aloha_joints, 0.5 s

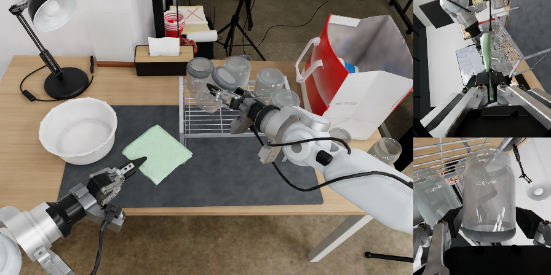R joints 30 45 -67 88 -59 4 -9, 740 -72 269, 81 54 -23, -40 80 45, 75. L joints 77 11 -39 -131 10 -1 -4, 478 102 327, 70 -70 -15, 6 26 -96, 6. Camera 153 14 857, 58 -6 -81, -5 -100 4
[1.345, 0.186, -0.685, -2.283, 0.175, -0.011, -0.066, 0.06, 0.517, 0.778, -1.176, 1.542, -1.031, 0.076, -0.153, 0.74]

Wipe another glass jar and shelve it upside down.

[1.270, 0.382, -0.541, -2.298, 1.095, 0.220, -0.108, 0.00, 0.622, 0.898, -1.245, 1.630, -1.089, 0.069, -0.657, 0.34]
